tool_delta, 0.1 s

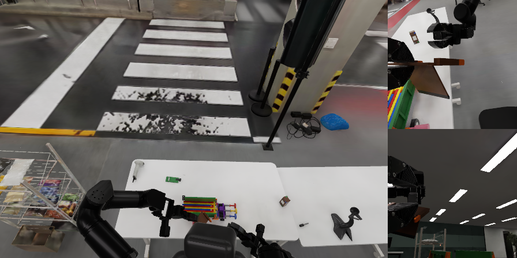R 254 1192 379, -80 -40 45, -38 92 14, 25. L 49 1140 395, 78 63 -4, -61 77 18, 5. Camera 1398, 2 72 69, 100 -3 0

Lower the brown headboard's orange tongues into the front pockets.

R505478471499500500501 L503482508491495501495
